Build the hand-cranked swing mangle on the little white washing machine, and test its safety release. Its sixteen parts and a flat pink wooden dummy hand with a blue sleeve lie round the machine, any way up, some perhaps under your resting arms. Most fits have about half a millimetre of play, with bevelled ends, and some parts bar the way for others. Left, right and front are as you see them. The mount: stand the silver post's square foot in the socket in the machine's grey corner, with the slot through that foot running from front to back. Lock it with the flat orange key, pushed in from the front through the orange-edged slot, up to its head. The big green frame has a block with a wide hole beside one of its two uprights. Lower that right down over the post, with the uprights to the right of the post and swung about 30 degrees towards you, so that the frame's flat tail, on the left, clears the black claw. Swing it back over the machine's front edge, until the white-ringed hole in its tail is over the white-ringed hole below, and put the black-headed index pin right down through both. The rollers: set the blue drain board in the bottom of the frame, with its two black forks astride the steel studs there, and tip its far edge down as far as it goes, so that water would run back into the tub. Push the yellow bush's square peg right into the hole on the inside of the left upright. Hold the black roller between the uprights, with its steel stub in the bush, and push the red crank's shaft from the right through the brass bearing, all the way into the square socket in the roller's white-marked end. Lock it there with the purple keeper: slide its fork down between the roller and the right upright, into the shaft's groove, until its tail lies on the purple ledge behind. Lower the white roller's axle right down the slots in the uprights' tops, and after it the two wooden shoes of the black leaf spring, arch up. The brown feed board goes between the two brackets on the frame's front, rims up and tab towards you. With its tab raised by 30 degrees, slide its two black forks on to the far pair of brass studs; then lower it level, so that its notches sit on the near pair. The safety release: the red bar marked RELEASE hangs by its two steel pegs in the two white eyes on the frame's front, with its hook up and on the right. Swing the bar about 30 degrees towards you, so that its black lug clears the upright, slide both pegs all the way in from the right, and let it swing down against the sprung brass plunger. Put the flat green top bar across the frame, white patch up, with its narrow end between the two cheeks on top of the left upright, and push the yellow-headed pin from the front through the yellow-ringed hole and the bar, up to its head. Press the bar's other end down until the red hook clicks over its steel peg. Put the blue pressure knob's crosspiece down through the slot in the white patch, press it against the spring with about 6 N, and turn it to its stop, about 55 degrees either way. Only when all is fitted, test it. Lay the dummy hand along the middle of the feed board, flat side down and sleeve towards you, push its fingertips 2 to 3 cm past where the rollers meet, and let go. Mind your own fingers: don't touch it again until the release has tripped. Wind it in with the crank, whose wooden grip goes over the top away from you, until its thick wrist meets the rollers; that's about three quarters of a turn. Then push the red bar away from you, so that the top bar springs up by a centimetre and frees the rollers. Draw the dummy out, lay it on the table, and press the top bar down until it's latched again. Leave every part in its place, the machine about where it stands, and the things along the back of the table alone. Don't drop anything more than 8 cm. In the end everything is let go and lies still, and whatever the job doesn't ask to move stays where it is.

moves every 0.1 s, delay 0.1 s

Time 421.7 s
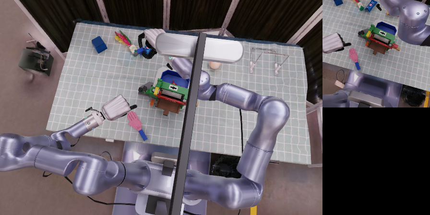C573 R482690362421559482464481591014e573640290 L465744317542591505582460542040e389668267

R495505506506510492491 L483525486497497513500
R495506504505508492491 L483524487497497512500
R498507503503508492491 L484523487497497512500
R502509504503509490491 L482525486498496513500
R501509502503508491491 L483525486497496512500e497503483
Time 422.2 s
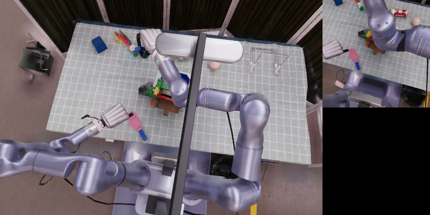C573 R481692365429570499476477594014e561639291 L457755311520598503586481547040e388666262

R502510499502508491491 L484525486497497511500
R506512499501509490491 L484526486498497512500
R506512498500509491491 L484527485497496511500
R510515495499510489491 L492515491497497505500
R513519493499511486491 L498504498
